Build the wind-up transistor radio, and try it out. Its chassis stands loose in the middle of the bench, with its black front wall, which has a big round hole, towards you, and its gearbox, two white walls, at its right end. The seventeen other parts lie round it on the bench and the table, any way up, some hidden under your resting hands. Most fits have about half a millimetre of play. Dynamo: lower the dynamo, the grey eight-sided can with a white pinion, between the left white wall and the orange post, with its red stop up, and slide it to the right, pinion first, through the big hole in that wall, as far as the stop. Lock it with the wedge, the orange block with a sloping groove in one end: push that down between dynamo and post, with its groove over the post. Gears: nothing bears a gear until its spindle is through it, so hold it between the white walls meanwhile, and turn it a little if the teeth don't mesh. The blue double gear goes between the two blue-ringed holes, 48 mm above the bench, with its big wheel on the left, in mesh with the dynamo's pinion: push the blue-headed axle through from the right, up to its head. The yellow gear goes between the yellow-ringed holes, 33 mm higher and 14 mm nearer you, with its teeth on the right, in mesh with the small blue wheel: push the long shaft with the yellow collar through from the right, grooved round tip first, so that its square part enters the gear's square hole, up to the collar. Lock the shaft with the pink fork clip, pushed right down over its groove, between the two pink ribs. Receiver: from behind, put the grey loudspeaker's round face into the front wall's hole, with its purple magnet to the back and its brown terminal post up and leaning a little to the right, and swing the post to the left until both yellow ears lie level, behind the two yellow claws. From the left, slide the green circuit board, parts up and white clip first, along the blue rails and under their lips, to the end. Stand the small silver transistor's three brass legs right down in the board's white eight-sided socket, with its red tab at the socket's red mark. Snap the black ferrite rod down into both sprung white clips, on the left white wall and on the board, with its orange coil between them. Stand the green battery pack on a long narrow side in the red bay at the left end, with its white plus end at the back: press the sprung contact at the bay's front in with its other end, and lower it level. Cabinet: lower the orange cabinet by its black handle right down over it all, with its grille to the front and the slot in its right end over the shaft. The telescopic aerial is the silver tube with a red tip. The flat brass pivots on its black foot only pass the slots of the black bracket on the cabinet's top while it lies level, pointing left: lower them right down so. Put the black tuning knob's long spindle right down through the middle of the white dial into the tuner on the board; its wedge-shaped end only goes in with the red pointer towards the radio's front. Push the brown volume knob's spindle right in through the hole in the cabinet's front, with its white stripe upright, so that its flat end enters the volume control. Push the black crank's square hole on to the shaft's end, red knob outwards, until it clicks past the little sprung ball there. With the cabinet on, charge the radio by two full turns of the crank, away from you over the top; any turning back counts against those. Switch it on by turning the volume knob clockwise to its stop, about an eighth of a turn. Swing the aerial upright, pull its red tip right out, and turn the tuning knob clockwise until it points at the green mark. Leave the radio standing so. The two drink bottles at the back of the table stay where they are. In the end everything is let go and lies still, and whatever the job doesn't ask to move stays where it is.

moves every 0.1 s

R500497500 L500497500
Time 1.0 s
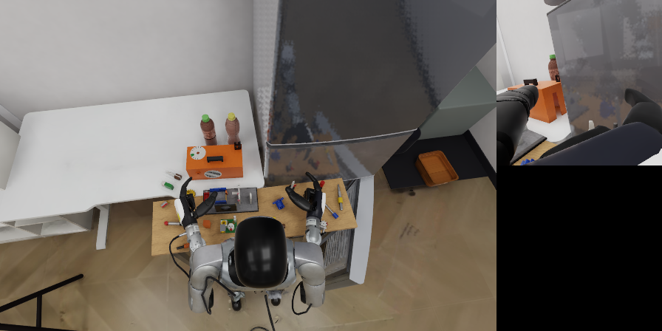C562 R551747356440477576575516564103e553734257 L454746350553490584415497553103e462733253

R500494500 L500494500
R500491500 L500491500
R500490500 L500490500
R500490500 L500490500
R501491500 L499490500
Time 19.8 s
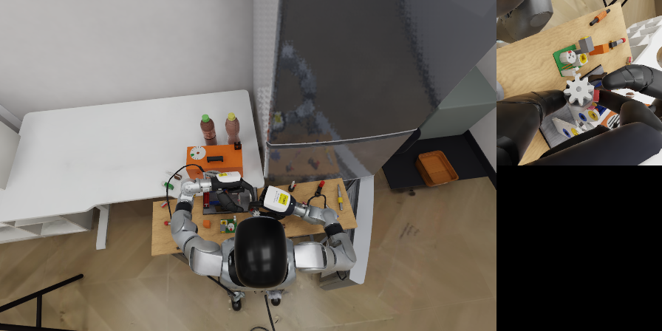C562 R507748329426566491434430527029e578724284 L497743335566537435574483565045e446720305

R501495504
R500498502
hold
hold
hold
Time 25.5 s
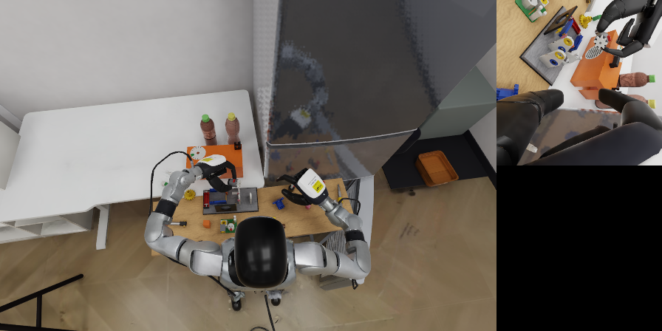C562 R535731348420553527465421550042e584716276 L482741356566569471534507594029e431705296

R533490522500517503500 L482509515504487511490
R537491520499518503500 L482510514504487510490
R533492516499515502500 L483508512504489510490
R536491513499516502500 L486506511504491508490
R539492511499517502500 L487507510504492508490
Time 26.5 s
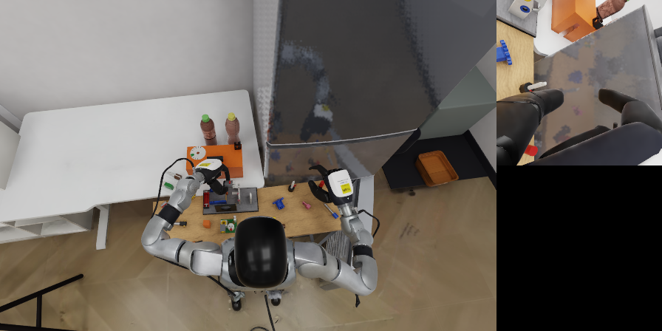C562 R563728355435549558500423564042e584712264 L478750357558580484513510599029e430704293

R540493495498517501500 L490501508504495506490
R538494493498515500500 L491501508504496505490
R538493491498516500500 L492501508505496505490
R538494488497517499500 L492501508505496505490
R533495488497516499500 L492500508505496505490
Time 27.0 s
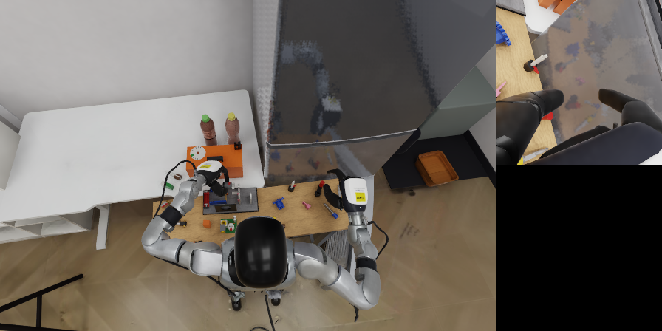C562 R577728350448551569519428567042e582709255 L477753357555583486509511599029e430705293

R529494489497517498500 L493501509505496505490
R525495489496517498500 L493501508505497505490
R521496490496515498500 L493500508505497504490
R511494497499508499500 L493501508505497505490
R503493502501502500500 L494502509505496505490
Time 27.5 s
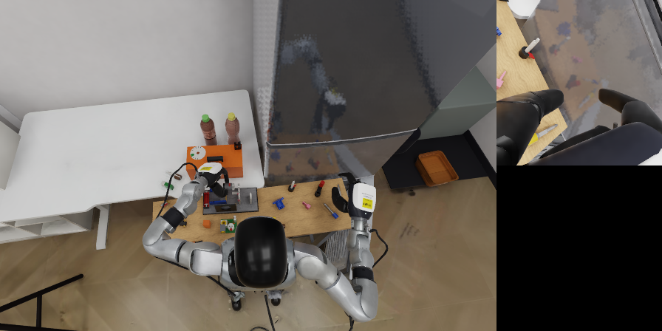C562 R584726347461552576533431564042e579707249 L477755356553584488505511599029e430706293

R502497502 L494503509505496505490
R502499500 L494501509505496505490
R502501499499500497500 L494501509505497505490
R503502499499500497500 L495502509505497505490
R503502499499500496500 L496500508505498504490
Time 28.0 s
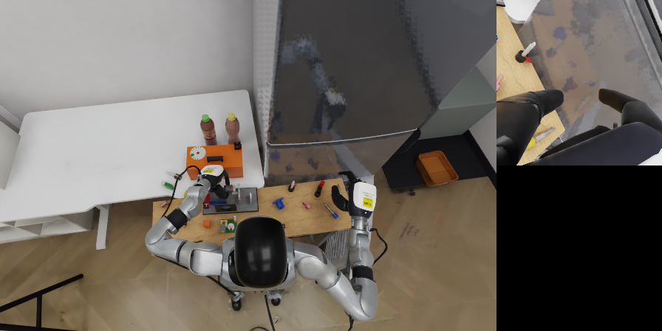C562 R584725347460550577534431563042e579708249 L478759356550586490501511599029e431708294

R503502498499500496500 L497498506504499502490
R502502498499501497500 L498496505503500501490
R502500499 L500496504
R502499500 L499496505503500501490
L497496506503500501490
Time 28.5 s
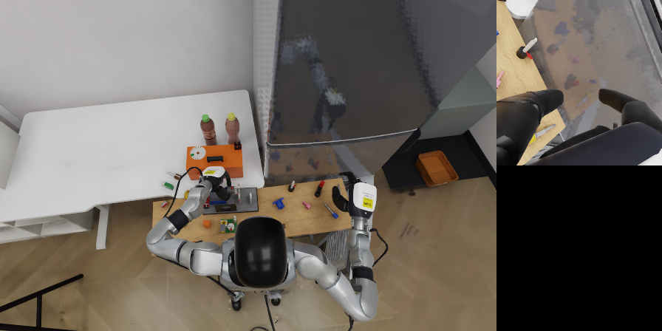C562 R584726347461552576533431564042e579707249 L479760355551585489502512599029e432709294

L495495507503500502490
L495496507503500502490
L494496508503499502490
L494495509504499502490
L495494508504499502490
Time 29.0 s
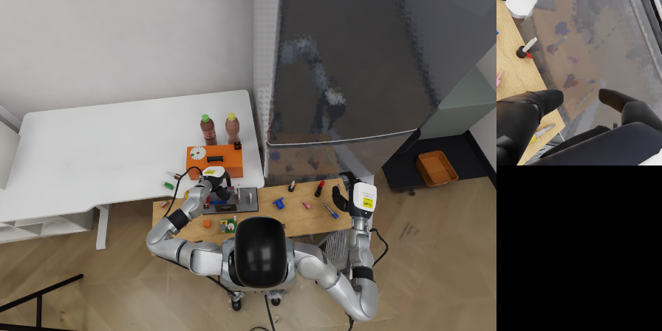C562 R584726347461552576533430564042e579707249 L479760355551585489502512599029e432709294

L496495506503500501490
L498497504
L499498502
hold
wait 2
L501505501502500501490
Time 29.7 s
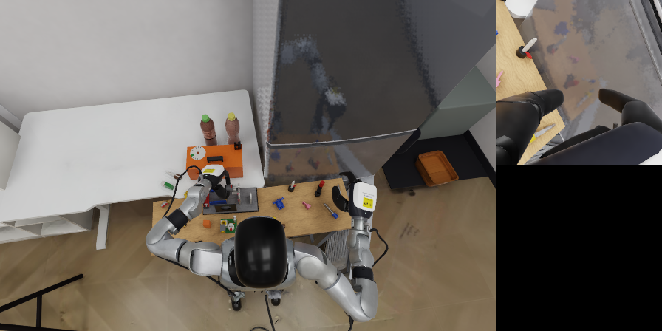C562 R584725347461552576533430564042e579707249 L478759356550586491502510600029e432709294

L502509501503500501490
L502511501503500501490
L502512499
L503511499
L504510498501501500490
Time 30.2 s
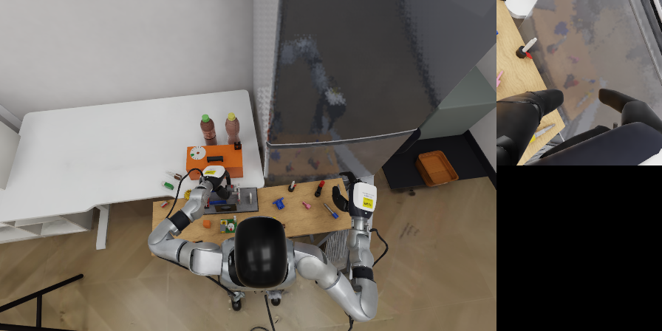C562 R584725347462552576533430564043e579707249 L479762357549587494501506600029e433711293

L503510498
L503509498
L503507499
L502505498
L502504497
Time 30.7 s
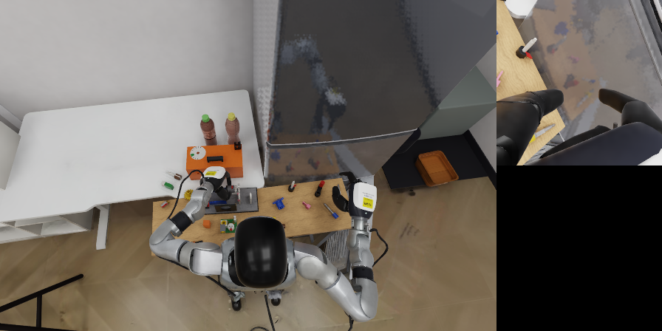C562 R584725347462552576533430564043e579707249 L479764358549587495501505600029e433712293

L502503497
L502502497
L502502497
L502502498
L502501498
L502501499
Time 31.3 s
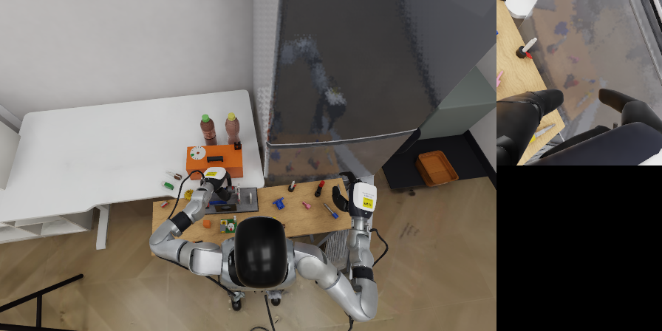C562 R584725347462552576533430564043e579707249 L480765357549587494502506600029e433713293

hold
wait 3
L501503500
L501505500
L500507500
L499508500
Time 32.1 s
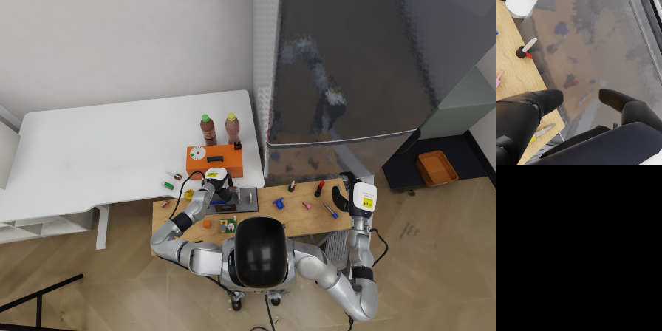C562 R584725347462552576533430564043e579707249 L481766357549587494502505600029e434714293

L499509500
L500509500
L500509499
L500508500
L500506499
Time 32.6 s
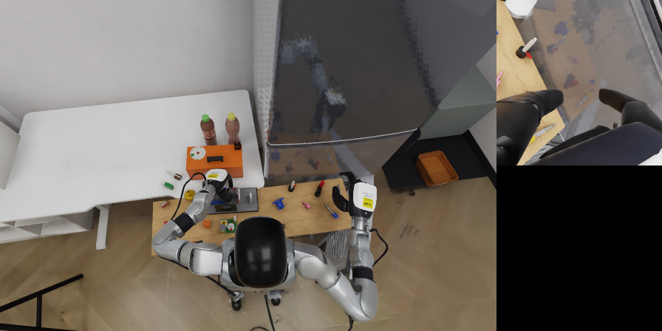C562 R584725347462552576533430564043e579707249 L481769357549587495502505600030e435715293

L499504500
L500501499
hold
hold
L502501500
L504501500
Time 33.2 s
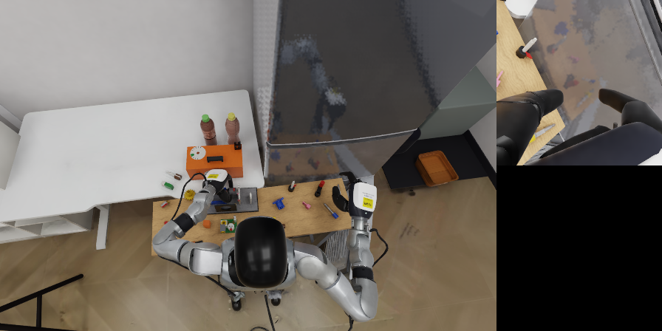C562 R584725347462552576533430564043e579707249 L481770357549587495502505600030e435715293

L506501500
L508500499
L509498500
L508498501
L508498501
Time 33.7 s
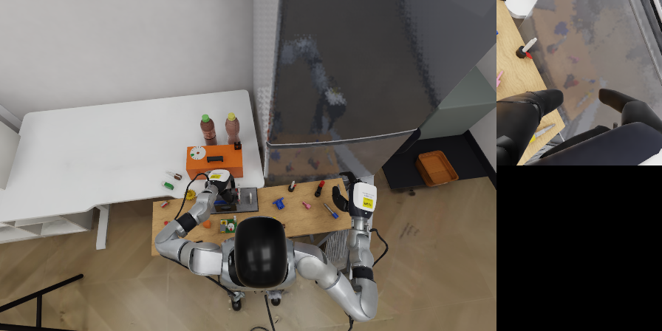C562 R584725347462552576533430564043e579707249 L483770357549587494501506600030e436716294

L507499500
L505499500
L504498500
L503498500
L503498500
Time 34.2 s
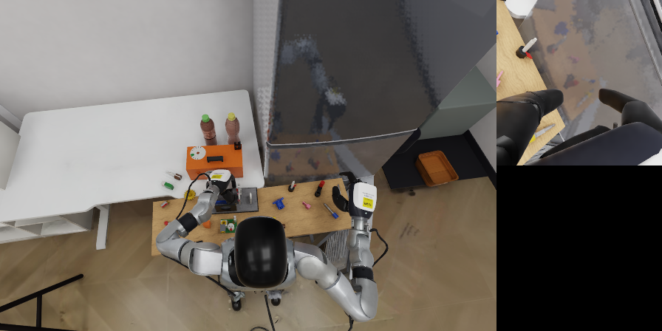C562 R584725347462552576533430564043e579707249 L484770357549587494501506600029e437717295

L503498500
L503498500
L503498500
L503498500
L503498500
L503498500
L502498500
L502498500
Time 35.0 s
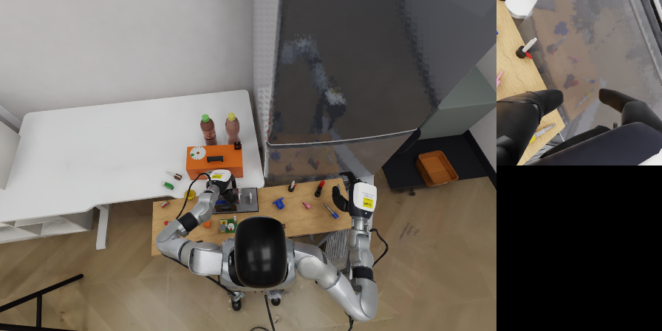C562 R584725347462552576533430564043e579707249 L484770357549587494501506600029e437717295

L500500500500500500490
L500500500
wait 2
L499499500500501500490
L498498500
L499498500500502499490
L499498501
L499499502
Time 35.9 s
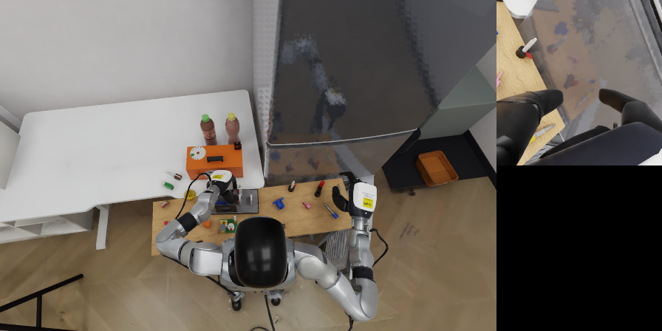C562 R584725347462552576533430564043e579707249 L485770356549587492504507600029e436716295

L498499503
L498500503
L498500504
L498499504
L498499505
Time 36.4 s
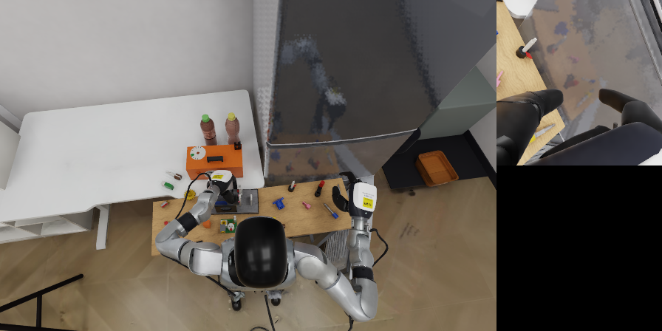C562 R584725347462552576533430564043e579707249 L485770356549587492505507600030e436716295

L498498505
L498497504
L498497503
L499497503
L499497503
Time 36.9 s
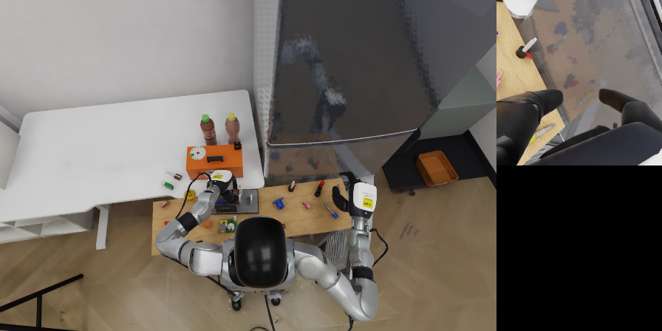C562 R584725347462552576533430564043e579707249 L485770356549587491504507600030e436717295

L499498502
L500498502
L500499502
L500499503
L500499504
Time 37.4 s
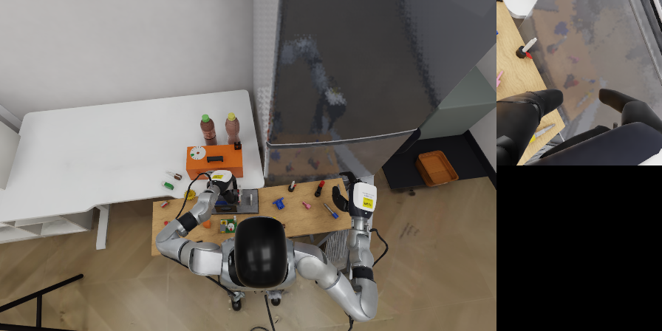C562 R584725347462552576533430564043e579707249 L485770356549587492504508600030e436717295

L500499504
L500499504
L499498504
L499497504
L499497504
L499498503
L499498503
L499498503
L499498503
L499498503
L499498502
L499498502
L499498502
L500499502
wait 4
L500501499501500500526
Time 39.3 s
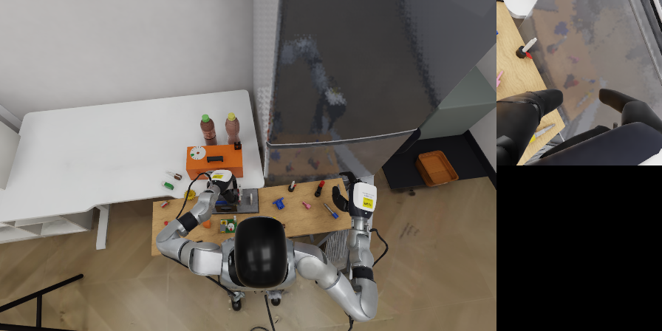C562 R584725347462552576533430564043e579707249 L485770356549587492503507600030e437717295

L500502498501500500526
L500502498501500500521
L498507493497500501507
L498504492496500501505
L497498492496499501505
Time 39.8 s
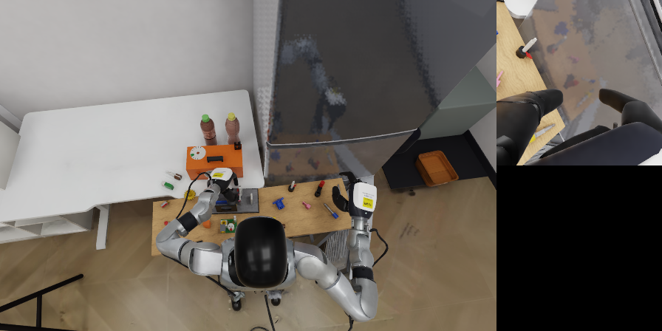C562 R584725347462552576533430564043e579707249 L486767359550587497504501600041e437716295

L497495492496499501505
L495496491495499501500
L495497489493499501500
L495497489493499501500
L495497488493498501500
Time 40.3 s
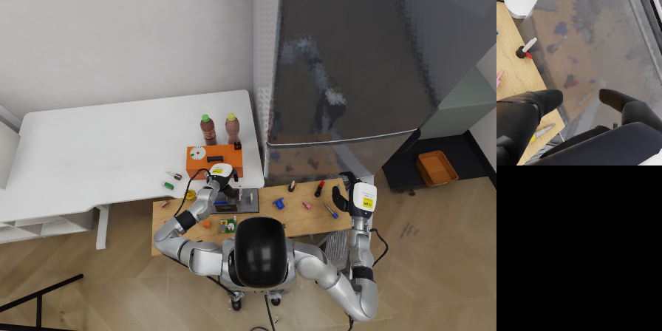C562 R584725347462552576533430564043e579707249 L486760359550587498504500600041e435714296

L494497488494498501500
L493497488494498501500
L492496488494499501500
L488493484494499501500
L485490480494499501500
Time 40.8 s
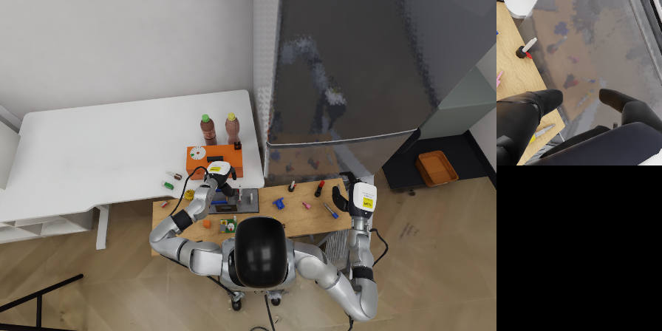C562 R584725347462552576533430564043e579707249 L484753358549587499504499600041e433710294

L479489473495499501500
L475491467494500501500
L479496472494500501500
L484496476496500499500
L484500476496500499500
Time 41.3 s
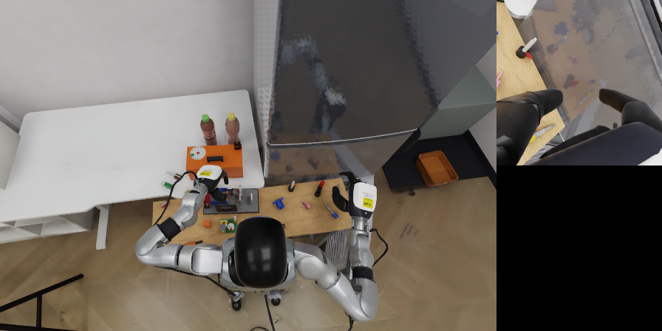C562 R584725347462552576533430564044e579707249 L476747349548588498505499600041e427702285

L479503474495500500500
L483501477496500499500
L484502478496500499500
L484502478496500499500
L480503474497500498500
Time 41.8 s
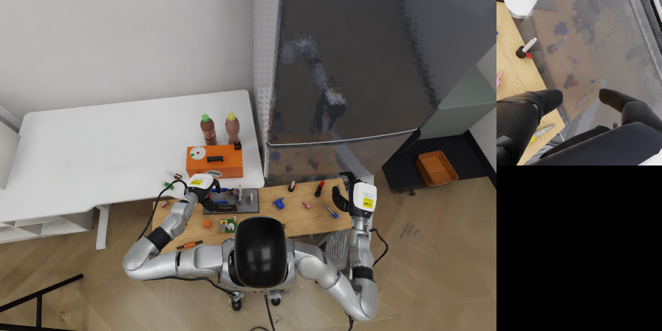C562 R584725347462552576533430564044e579707249 L469747339548587496506502600042e425693272

L476503470498500497500
L471503471
L468505472501501501500
L476510476497501502500
L479520473495501501500
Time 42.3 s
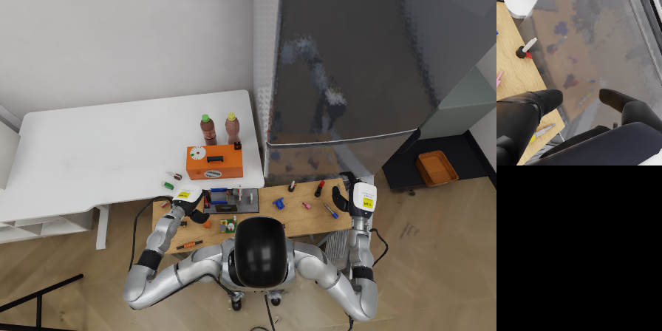C562 R584725347462552576533430564044e579707249 L460746330550587500508495600042e429695256

L481526471494500500500
L480531467493498498500
L487525474493498498500
L493526478492498498500
L496527480492498498500
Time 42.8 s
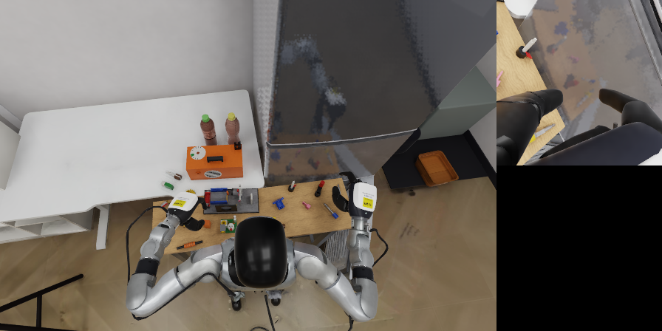C562 R584725347462552576533430564044e579707249 L456752325549587501511493599042e431696252

L496528480492497498500
L496526480492497498500
L497524482492497498500
L497522482491497498500
L498516486493498499500
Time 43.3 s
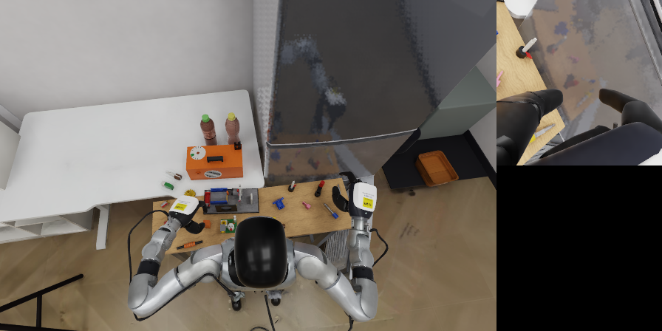C562 R584725347462552576533430564044e579707249 L455757323549587501512493599042e431698252

L499510490495499500500
L499509491495499500500
L499510488494498499500
L499511487493497498500
L499512486492497498500
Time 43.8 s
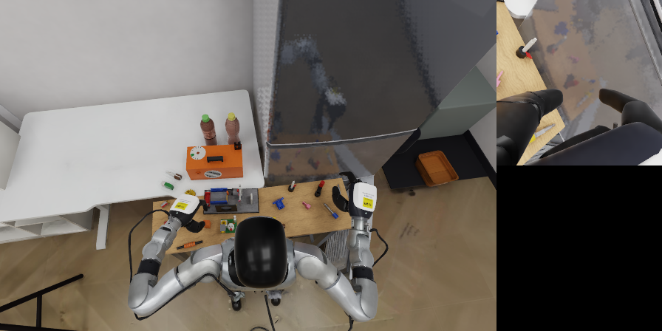C562 R584725347462552576533430564044e579707249 L456756325547588502514490599042e431699252

L498512485492497498500
L498513485492497498500
L499509488493498498500
L499506493495498498500
L498504496497499499500
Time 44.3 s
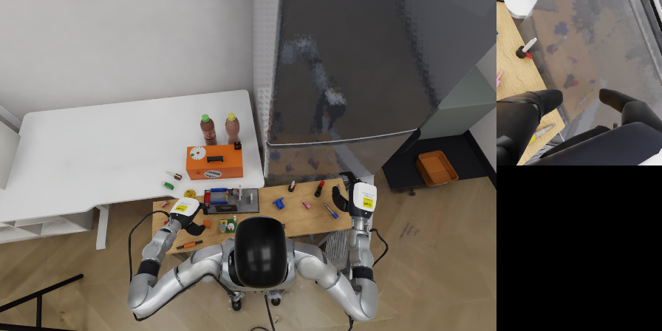C562 R584725347462552576533430564044e579707249 L456759322549587498512496599042e431698252

L498502498
L499501499
hold
hold
hold
L502507500500500500493
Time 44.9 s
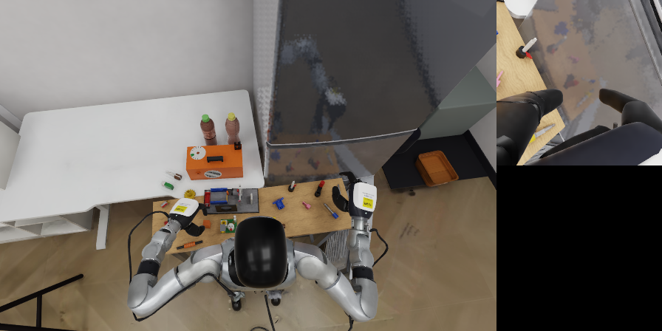C562 R584725347462552576533430564044e579707249 L455759321549587497511497599042e431698252

L503512500500500500493
L503514499
L501513499
L501512499
L501511500
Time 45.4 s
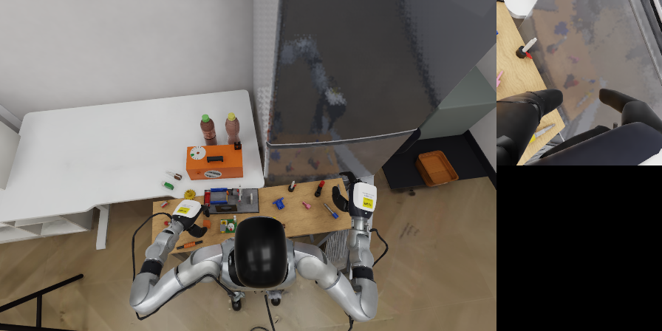C562 R584725347462552576533430564044e579707249 L457764321550587497511497599042e431701253

L501509499
L500509500
L499509500
L499509501
L500506500
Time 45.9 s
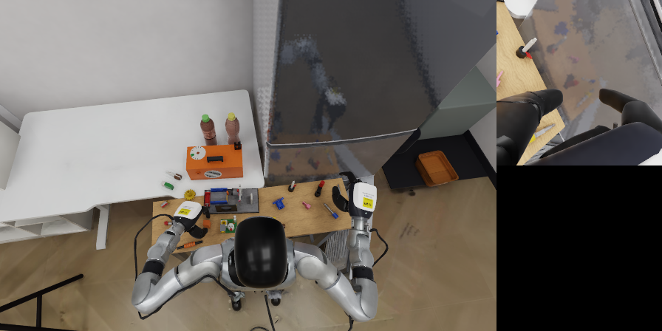C562 R584725347462552576533430564044e579707249 L457767321549587497511498599042e431703253

L501503500
hold
hold
hold
L500500501501500500463
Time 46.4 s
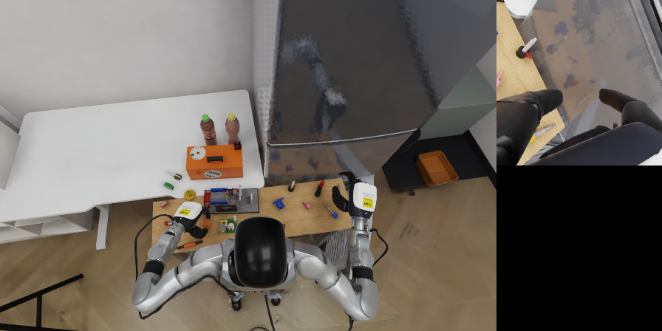C562 R584725347462552576533430564044e579707249 L457768321549587497511498599031e431703253

L500500501501500500463
L500500501500500500486
L501499500500501500485
L500500500500501500485
hold
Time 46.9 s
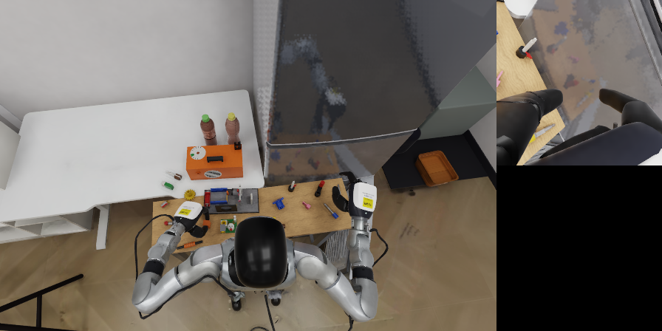C562 R584725347462552576533430564044e579707249 L457768321549587497511497599021e431703253

hold
hold
hold
L500490500
L499481500
L499470508501498501490
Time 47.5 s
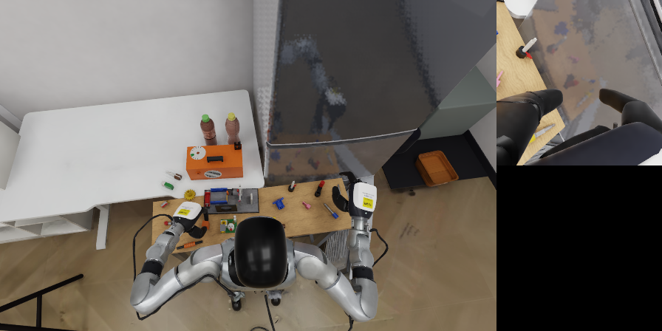C562 R584725347462552576533430564044e579707249 L456765320548587495512499599021e431701254

L499464517502497502490
L499462534502495504490
L500463547502494506490
L501471549501493505490
L502481541500492503490
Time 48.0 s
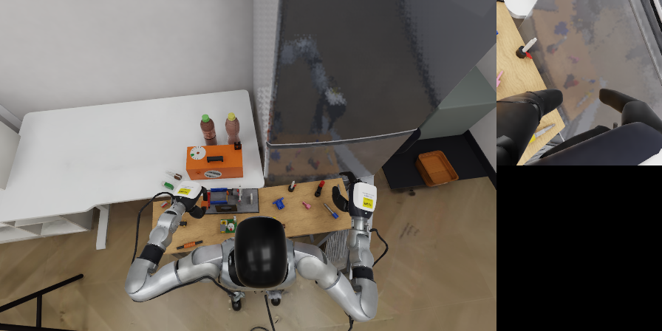C562 R584725347462552576533430564044e579707249 L457750337543590502507495600021e427698262

L501491530498493502490
L503493529499494502490
L506493531499494502490
L503497522499495501490
L506501519498494501490
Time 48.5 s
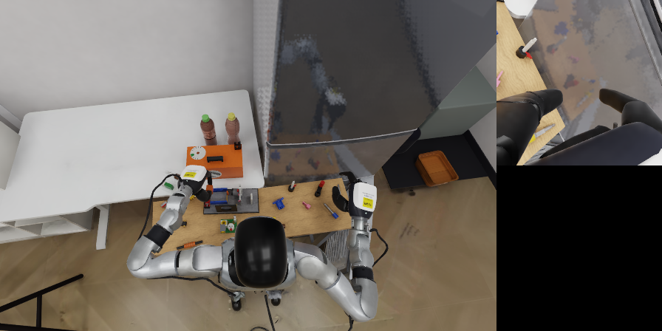C562 R584725347462552576533430564044e579707249 L462745350543590504501495600021e426699277

L512498523500494500490
L515494528501495500490
L520502519501496500490
L522507513501497499490
L523507511503497499490
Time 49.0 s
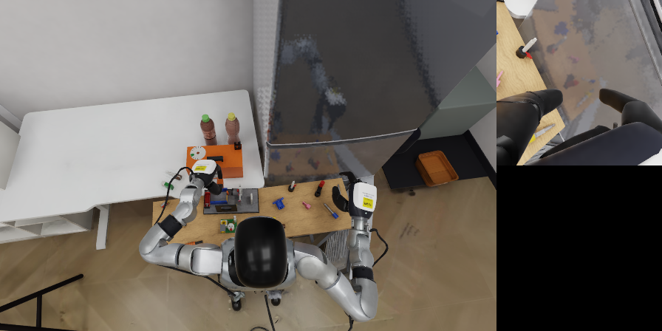C562 R584725347462552576533430564044e579707249 L473746357547588505497496600021e429707288

L515502509504498500490
L509504507504499501490
L506505507505500501490
L506505508506501500490
L502504508505500501490
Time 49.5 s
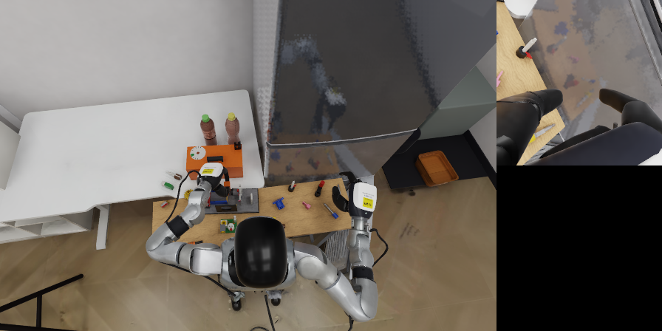C562 R584725347462552576533430564044e579707249 L479752357549587505497497600021e431712290

L500501506504500501490
L499500504502500501490
L498499503
L499499502501499501490
L500499501501499500490
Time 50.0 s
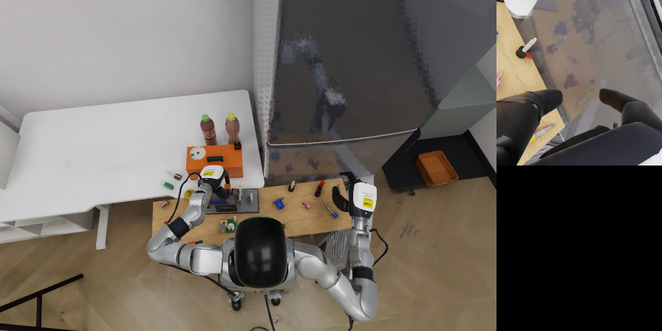C562 R584725347462552576533430564044e579707249 L479755355550587503496499600021e432713289

L500497502
L500494504
L501492506503501501490
L500492507503501501490
L500492507503500501490
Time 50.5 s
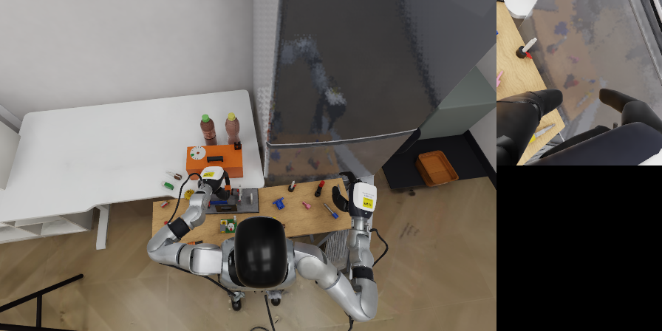C562 R584725347462552576533430564044e579707249 L479756355550587502496500600021e432713289

L499493506503500501490
L499493506503500501490
L499494505503500501490
L500496503
L500497502
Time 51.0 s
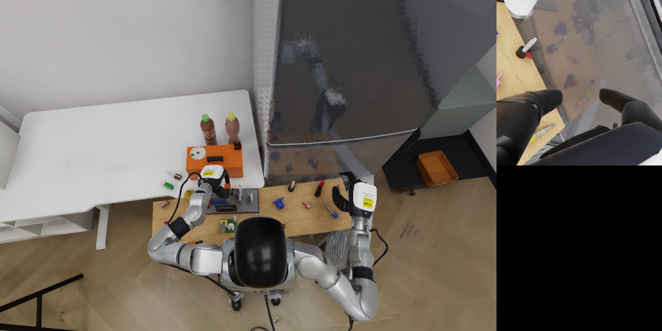C562 R584725347462552576533430564044e579707249 L479755356549587504496498600021e432713289

hold
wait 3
L500503500
L500506499
L500506499
L499505499
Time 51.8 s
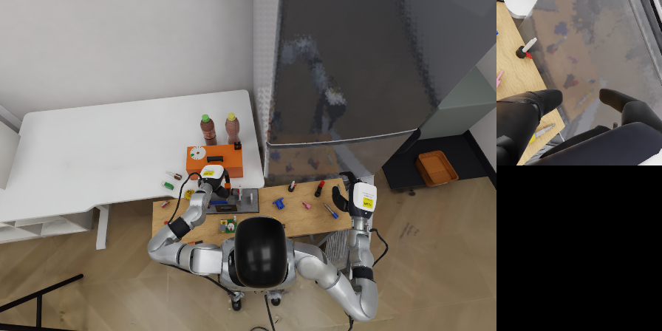C562 R584725347462552576533430564044e579707249 L479755356549587505496497600021e432713289

L499504499
L499504499
L499504499
L500504499
L499503499
L499502499
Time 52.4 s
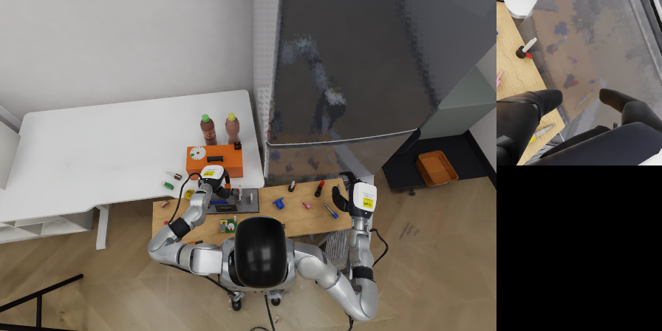C562 R584725347462552576533430564044e579707249 L479755356549587504496497600021e432714289

hold
hold
hold
L499503500
L499505500
L500507500
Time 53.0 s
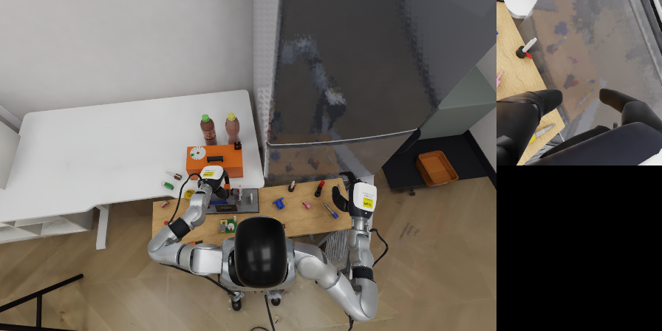C562 R584725347462552576533430564044e579707249 L478757356549587504496497600021e432714289

L501507499
L504505501
L506502503
L506501501
L504501498
